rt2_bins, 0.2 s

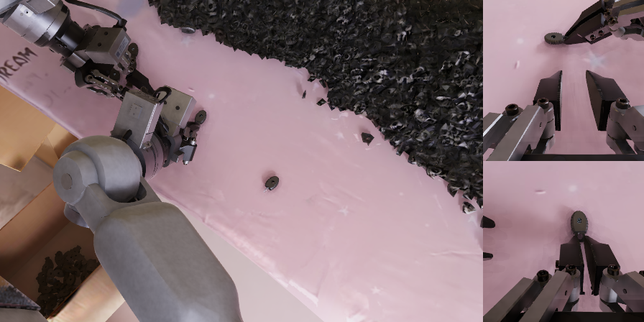R 498 129 9, 70 10 -71, 14 -99 0, 8. L 479 198 44, 19 -72 -67, -97 -25 0, 23. Camera 88 -255 973, 37 27 -89, 58 -81 0

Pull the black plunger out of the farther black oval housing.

0 124 127 129 129 135 128 247 128 128 128 128 128 128 197
